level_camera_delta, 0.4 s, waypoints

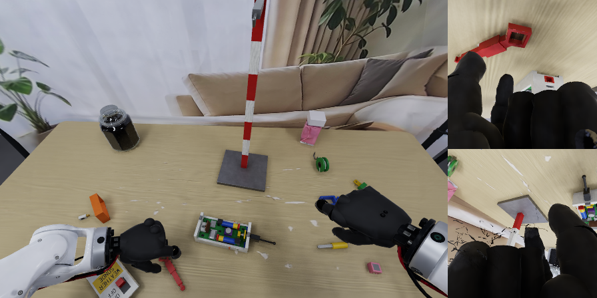R 225 425 181, -40 91 9, 24 20 -95, 24, tips 11 -132 202, 19 -156 192, -4 -128 129, 4 -129 100, 23 -132 101. L -155 574 141, 31 87 -37, 77 -1 64, 28, tips -16 141 195, -4 171 187, -21 139 96, -6 135 87, 10 128 81. Camera 621, -1 74 68, 100 1 0

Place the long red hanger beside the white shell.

R500500500500500500504t500500500i500500500 L495536502499501500499t500500500
